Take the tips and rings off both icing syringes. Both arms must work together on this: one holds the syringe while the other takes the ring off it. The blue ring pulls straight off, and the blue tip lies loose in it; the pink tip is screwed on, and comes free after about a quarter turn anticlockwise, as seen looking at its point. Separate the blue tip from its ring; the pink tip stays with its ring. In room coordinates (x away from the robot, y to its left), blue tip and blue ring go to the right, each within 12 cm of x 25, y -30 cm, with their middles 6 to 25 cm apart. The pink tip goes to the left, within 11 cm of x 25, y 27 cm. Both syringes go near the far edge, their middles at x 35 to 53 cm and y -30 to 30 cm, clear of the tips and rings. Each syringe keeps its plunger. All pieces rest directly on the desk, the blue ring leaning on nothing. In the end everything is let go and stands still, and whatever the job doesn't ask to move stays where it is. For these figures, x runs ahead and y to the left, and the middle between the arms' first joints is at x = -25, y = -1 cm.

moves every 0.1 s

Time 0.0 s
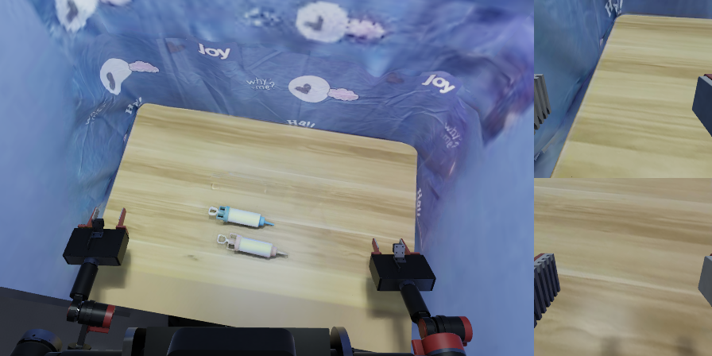C568 R590778315498562578600501501070e605760193 L392777336502537593600500498070e388765197

R497503501499499500500e498502502
R489511502497496499500e493507508 L501504498
R475520504495492499500e485513515 L501504498
R459525507493487499500e478519524 L501502499
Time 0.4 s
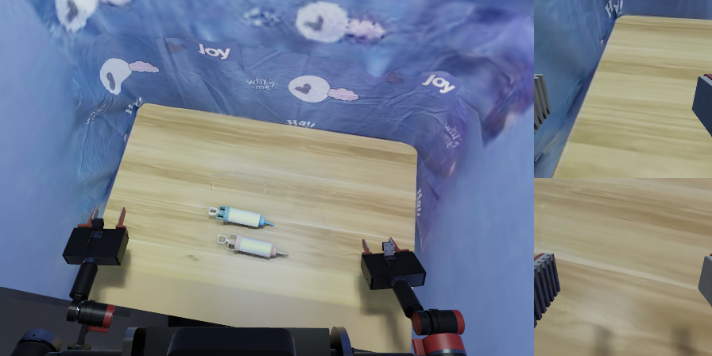C568 R584783316494565575600500508070e602763196 L392777337502537593600500498070e388765197

R442527509492482498500e472522535 L501502499
R428524509493477497500e469521541 L501502499
R417517508494471496500e466519546
R409509505496466495500e463515552
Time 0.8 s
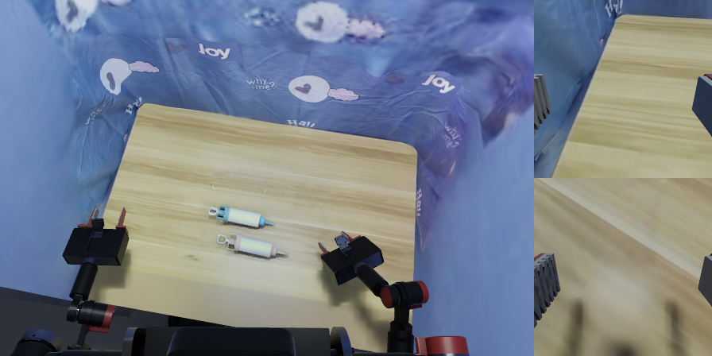C568 R548794320469575558587497550070e586772216 L392777336502537593600500498070e388765197

R407501500499464493500e463510552
R414495495501464492500e465504550
R423489491503464491500e467499548
R436488489505467490500e471496542
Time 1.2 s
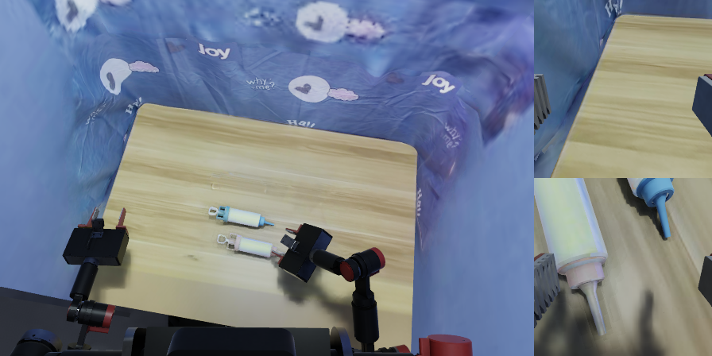C568 R515792317453579539551488585070e573774235 L392777336502537593600499498070e388765197

R451489488505472491500e476494534
R467492490504479493500e482494525
R483496495503489495500e491496513
R495499499501497498500e497499505
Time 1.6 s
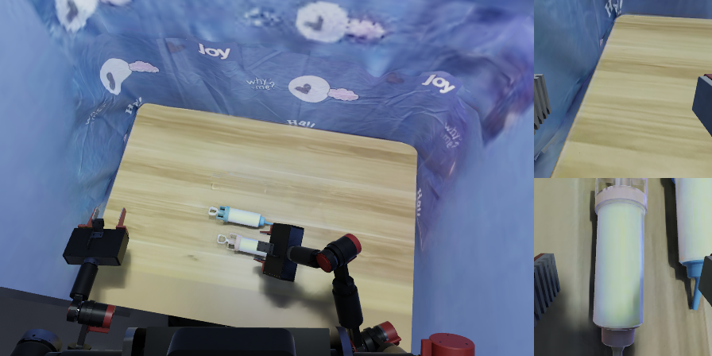C568 R499788313450582529520479596070e565772246 L392777336502537593600499498070e388765197

hold
R503502501
R503502501
R502502501
hold
R499506501496501498494
R496511503492501497493
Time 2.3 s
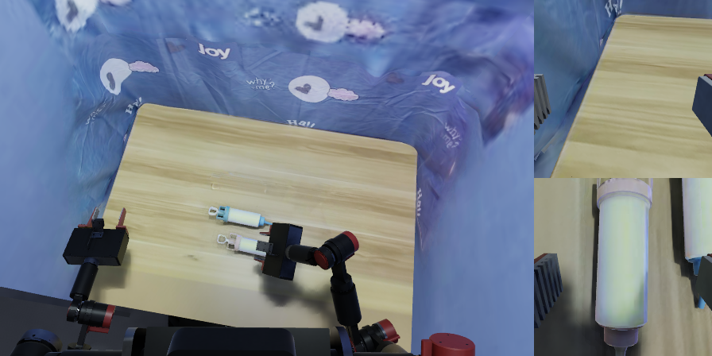C568 R499789313452584526520481596067e565772248 L392777336502537593600499498070e388765197

R494512505491501497500
R496508503493501497500
R496508503493501497500
R495511504492502497500
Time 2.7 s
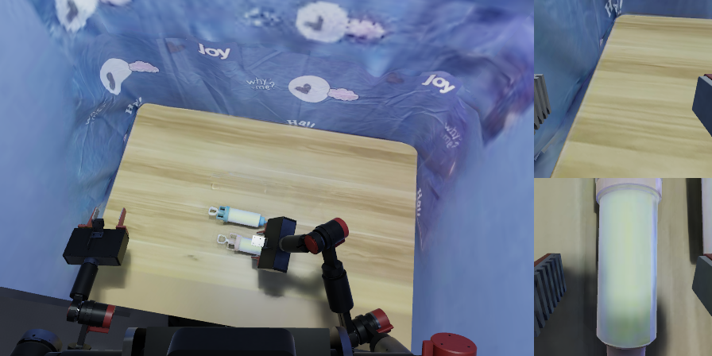C568 R497794314456589516521493598064e560769254 L392777336502537593600499498070e388765197

R495511504491502497500
R496508503493501498500
R498509502
R500512501
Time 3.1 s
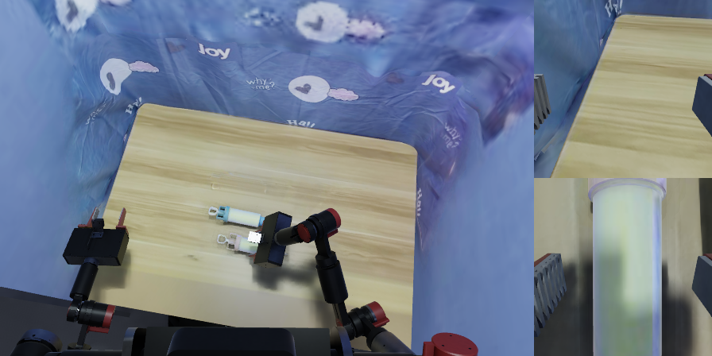C568 R495798316458590509522500598064e558767257 L392777336502537593600499498070e388765197

R501514500
R501515500
R500515500
R500514500
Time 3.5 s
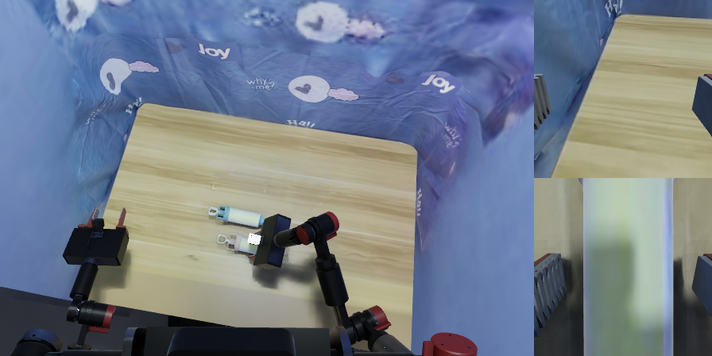C568 R495803316458590509522500598064e559768255 L392777336502537593600499498070e388765197

R500508500500500500460
R501502500500500500460
R501500500500500500460
R500500500500500500460
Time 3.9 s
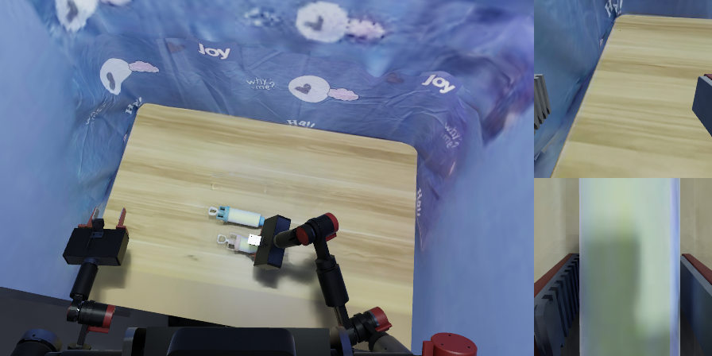C568 R495805315458590509522500598044e559769255 L392777336502537593600499498070e388765197

R500501500500500500460
R500501500500500500460
R500483500
R500467500
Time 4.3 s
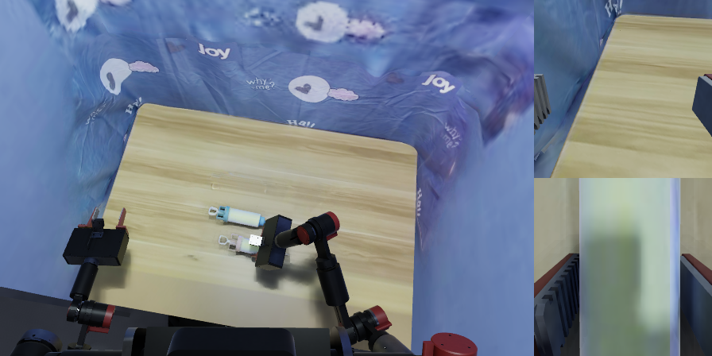C568 R496804315459591508522501598044e559768255 L392777336502537593600499498070e388765197

R500461501
R499461501
R499460501
R499460501
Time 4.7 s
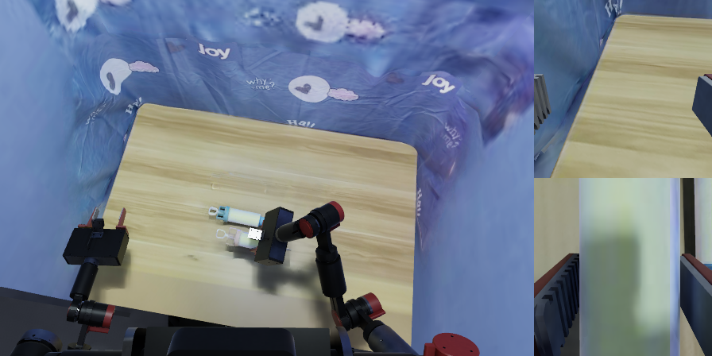C568 R496785315459591508522501598044e554764263 L392777336502537593600499498070e388765197

R499478501
R499495501
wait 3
R500500501e500500500
R498500504500503501490e500500501
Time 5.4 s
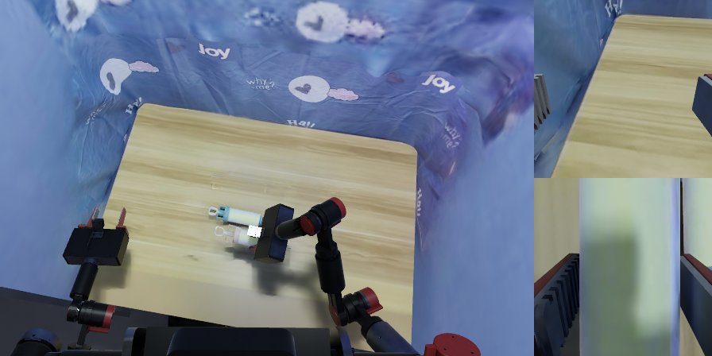C568 R496781316459591509522500598044e553762266 L392777336502537593600499498070e388765197

R495500509500507502490e500500501
R493500514499511503490e500499501
R491500517498513504490e499499502
R489500521498515506490e500499502
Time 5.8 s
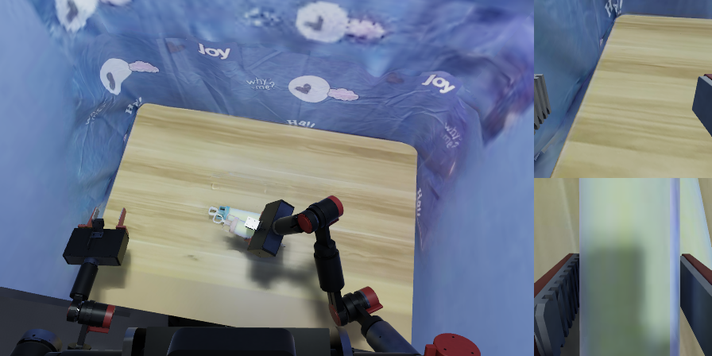C568 R492781322456588515539504592044e553762266 L392777336502537593600499498070e388765197

R488499524498518507490e500499502
R487499527497520508490e500499503
R486498529496521509490e500498503
R486497532496523511490e500498503
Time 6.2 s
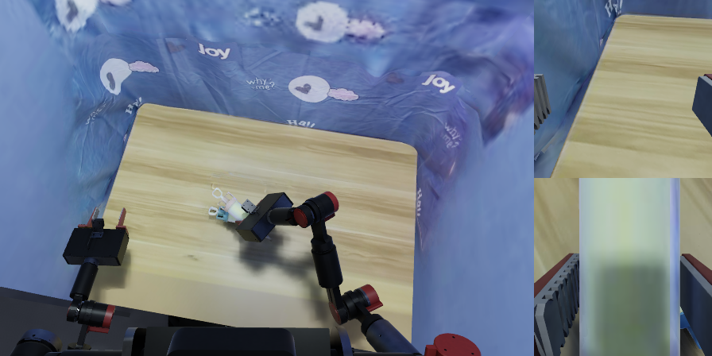C568 R487781334451583525565516574044e553761268 L392777336502537593600499498070e388765197

R487497533496524512490e500499502
R488497534495524513490e500499503
R488496534495524514490e500498503
R489495534495524515490e500499503
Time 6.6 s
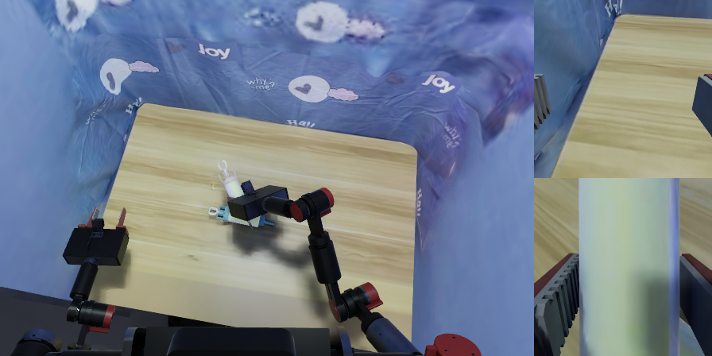C568 R481779349447575539582536544044e553760269 L392777336502537593600499498070e388765197

R490494534495524516490e500498503
R491494533494524517490e500498504
R492494532494522517490e500498504
R494493531495520517490e499498504
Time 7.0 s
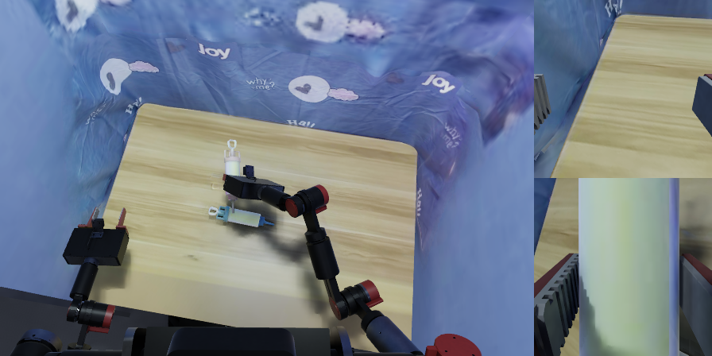C568 R478777362445566550581557513044e553760270 L392777336502537593600499498070e388765197

R495492530495520518490e500498503
R496492527495519517490e500498503
R497493524495517516490e500498503
R498493522496514516490e500498503
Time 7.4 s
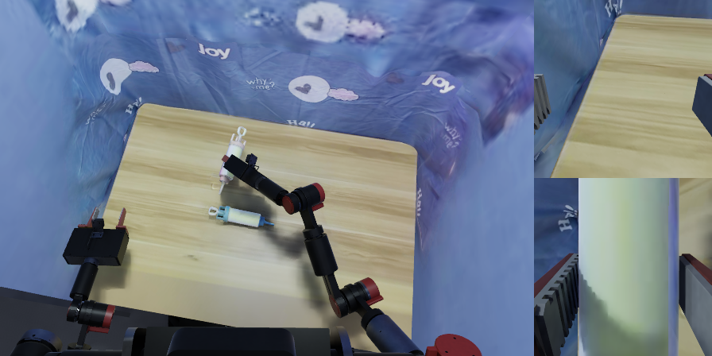C568 R476773375445555563560578484043e553759272 L392777336502537593600499498070e388765197

R499493520497513515490e500499502
R499494517497512513490e499498502
R499495514497509511490e499498502
R500496511498506509490e500499502
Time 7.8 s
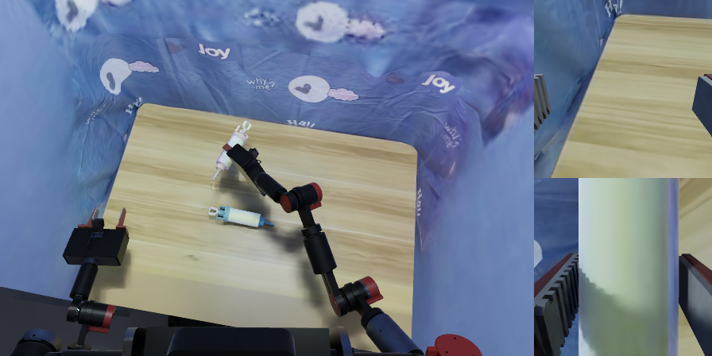C568 R476771381445548569541587473043e552758272 L392777336502537593600499498070e388765197

R500497507499504506490e500499501
R500498504499503504490e500499501
R500499502e500499501
hold
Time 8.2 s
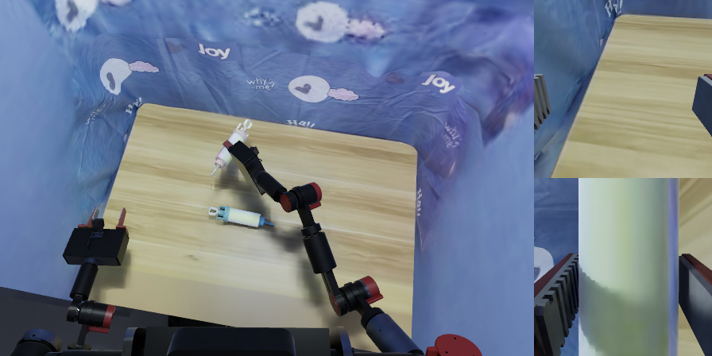C568 R476770383445546570535589470043e552758272 L392777336502537593600499498070e388765197

hold
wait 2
L508499506501502502500e499503506
L531498522505509508500e497510520
L560493538509517515500e494517539
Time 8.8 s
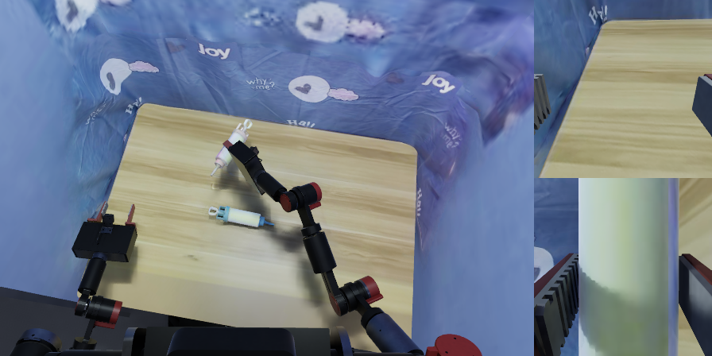C568 R476770383446546570535589470043e552758272 L402777342508533594599508489070e388768203

L586485546514523521500e492520554
L603479543519527527500e492518563
L610476532521529529500e492513566
L600478517521526529500e493507560
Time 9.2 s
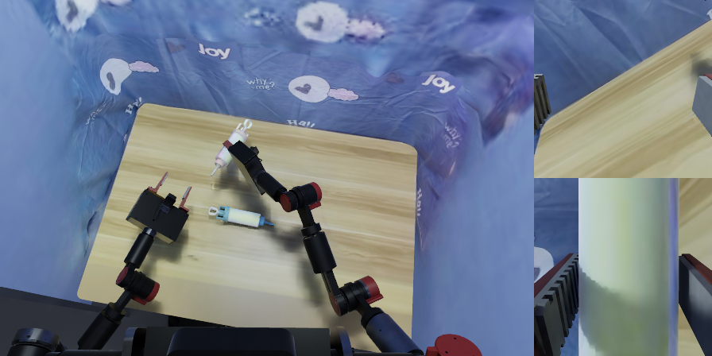C568 R476770383446546570535589470043e552758272 L440770357533518593581546463070e385774225

L582483507520521524500e494502550
L548491501513513515500e496500529
L517496500505505506500e498499512
L502499500
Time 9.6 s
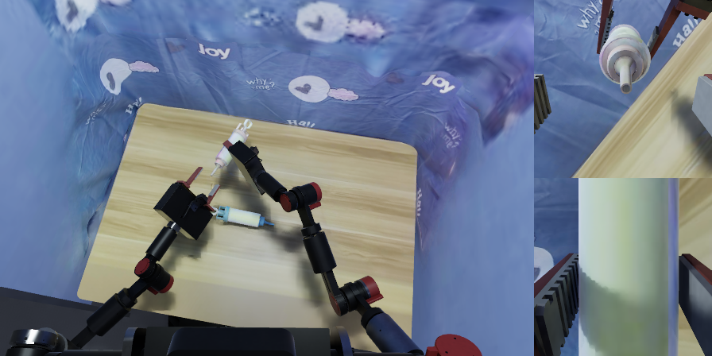C568 R476770383446546570535589470043e552758272 L463765358548510587558571460070e383775240

hold
hold
hold
L508502512500500500472
L515504524500500500472
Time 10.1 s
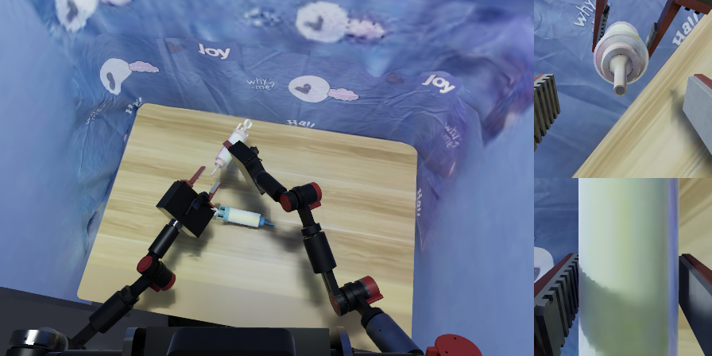C568 R476770383446546570535589470043e552758272 L465767361548511587558571459055e385775242

L516502528500500500481
L515502527500500500493
L509500516501500500460
L502499504500500500460
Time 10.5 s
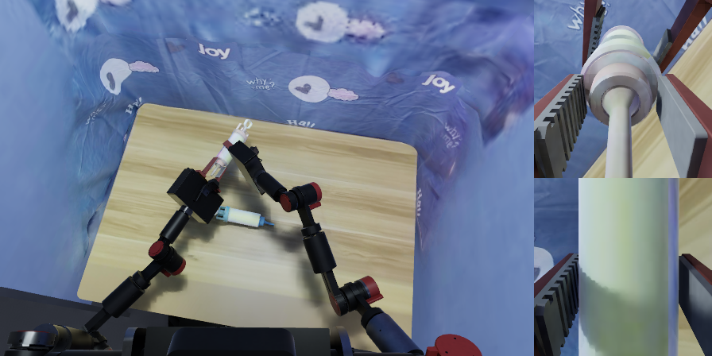C568 R476770383446546570535589470043e552758272 L470767370548511587558571460034e391774250

L500499500500500500466
L499500500500500500474
L500500500500500500474
L500500501500500500474
L499500499
L499500498
L499500499489498479490
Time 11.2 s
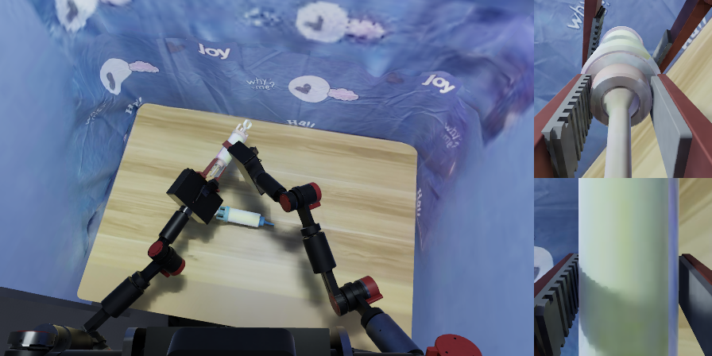C568 R475771383445546570535588470043e552758272 L470768370548511587562566457027e392774249

L500499499477495458490
L501500499473494453490
L501500500474494453490
L500500500474494452490
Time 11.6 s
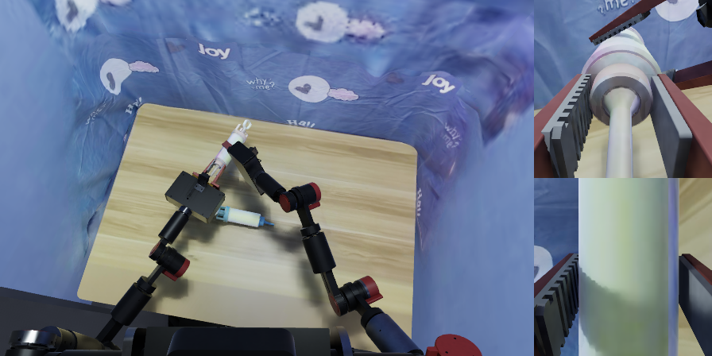C568 R475771383445546570536588470043e552758272 L470768370548511587588492452027e402775242

L500500500474495452490
L501500500474495453490
L500500500473494453490
L500500500473494452490
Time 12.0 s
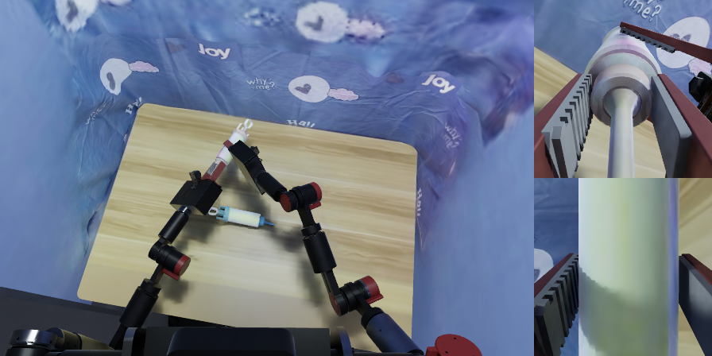C568 R476771383446546571535589470043e552758272 L470768369549511586557421477027e412775238

L500500500474494452490
L496500493482496468490
L493498487491498484490
L492498485493499488490
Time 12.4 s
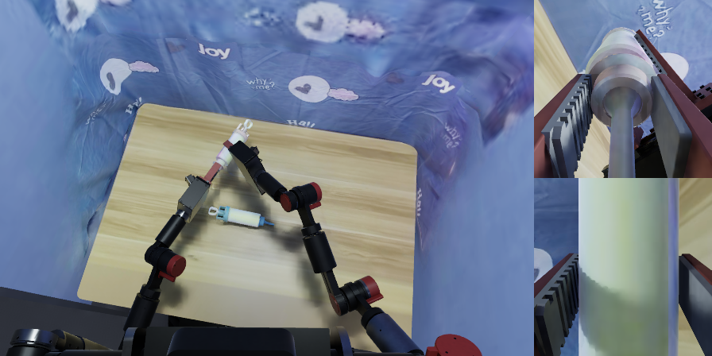C568 R476771383446546570535588470043e552758273 L468767366549510587519402501027e418773233

L492499484493498487490
L479487500489499497490
L466475515484500507490
L460465521485499509490
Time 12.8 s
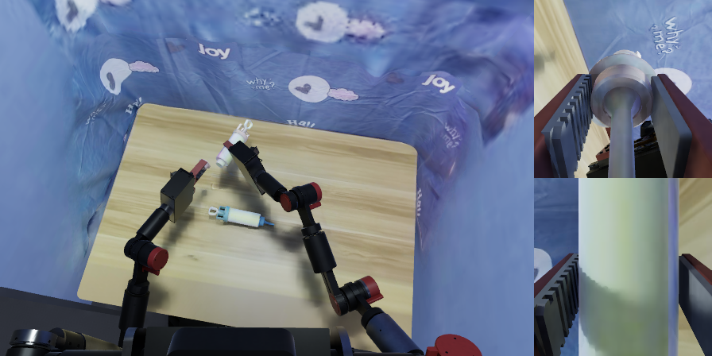C568 R476771383446546570536588469043e552758273 L457761367548527584518404520027e420772241

L461468519484499509490
L461467520484500509490
L461465521485500509490
L478478513492500506490
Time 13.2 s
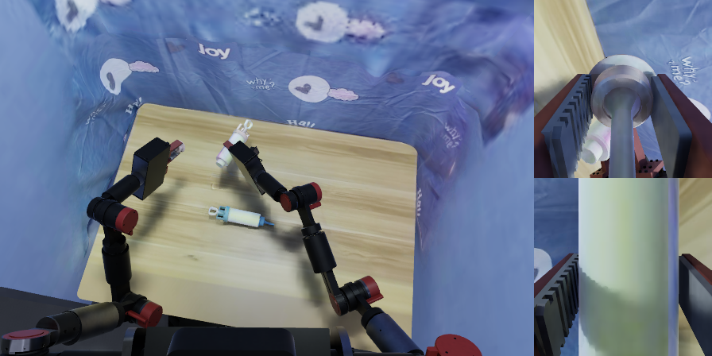C568 R476771383446546570536588469043e552758273 L443751374543550575529414541027e417765270

L496490504
hold
hold
hold
L500503501500501501490e499500501
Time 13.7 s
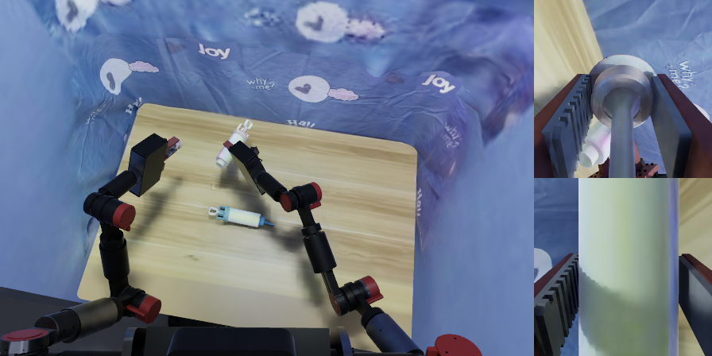C568 R476771383446546570536588469043e552758273 L441748375541551575530414542027e416764274

L499513501498503506490e499498503
L498525501495506512490e499496507
L497535501493509517490e499494510
L494543499491512521490e498493512
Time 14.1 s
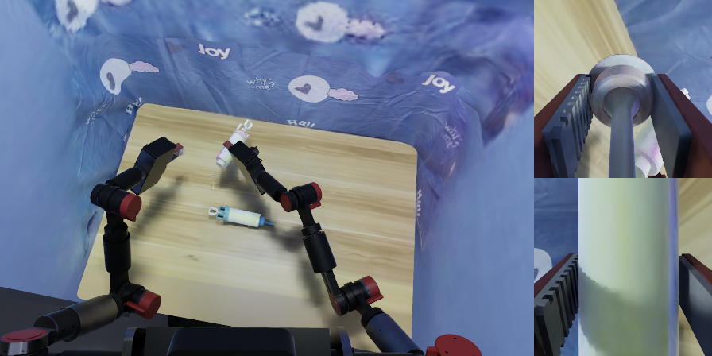C568 R476771383446546570536588469043e552758273 L440761375538566565552427544027e415762277

L491548496489514523490e498492513
L487549492487517524490e498491515
L483548487486519524490e498490515
L480545483485521523490e497490515
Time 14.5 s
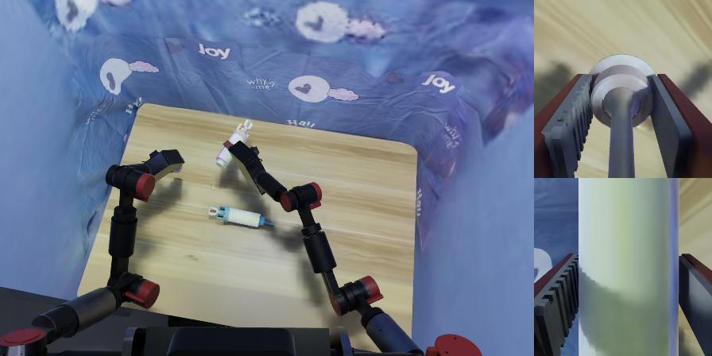C568 R476771383446546570536588469043e552758273 L435780372526586545581456538027e415759282

L479539480484521520490e497489515
L477533477483520518490e498489515
L477527477483519516490e498489513
L479520478485518512490e498490512
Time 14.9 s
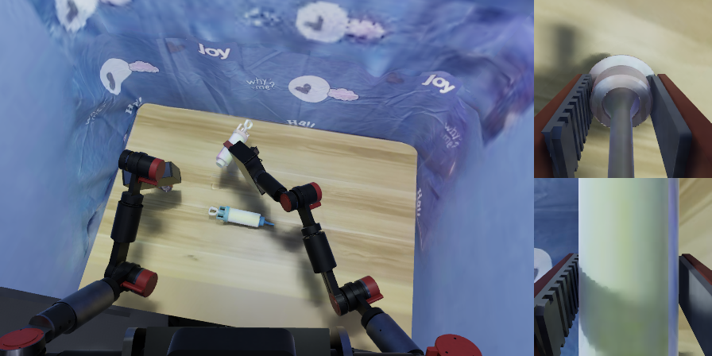C568 R476771383446546570536588469043e552758273 L425796361507599513599491513027e414754288

L483513481487515509490e499492509
L487508485490510506490e499494507
L493504492495505503490e499497503
L497502497e500499501
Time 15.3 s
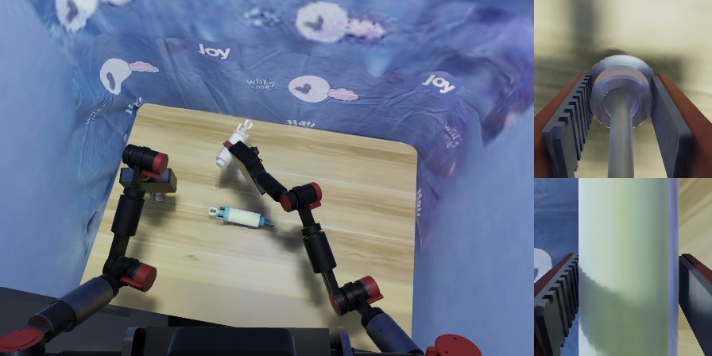C568 R476771383446546570536588469043e552758273 L420800356500600501600500500027e413752291

hold
hold
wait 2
R501501500500500499490e500500501
R504504502501499496490e501499502
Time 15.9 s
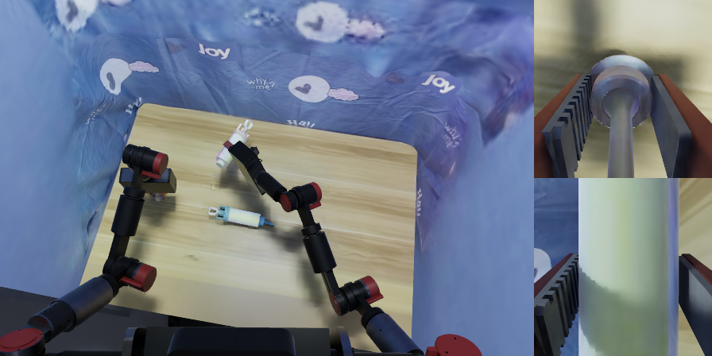C568 R476771383446547570537588470043e553758273 L420800356500600500600500500027e413752291

R507507504502497492490e502498504
R511510506503496489490e502498506
R515512508504495486490e503497507
R518515509504493483490e504497508
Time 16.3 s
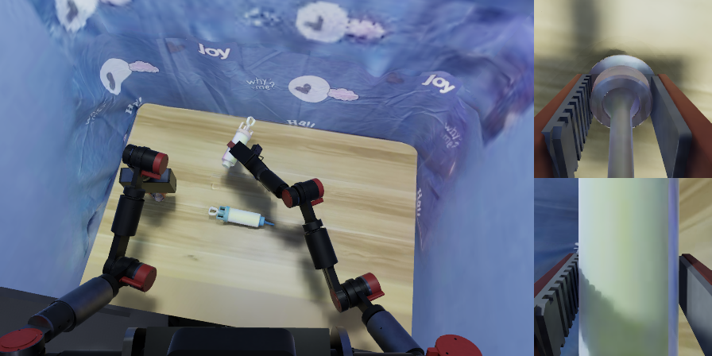C568 R480775385450552569555581479043e553757275 L420800356500600500600500500027e413752291

R521516509504492482490e505496509
R524517510505491480490e506496510
R527518510505489478490e506495511
R528517509504488477490e506494512
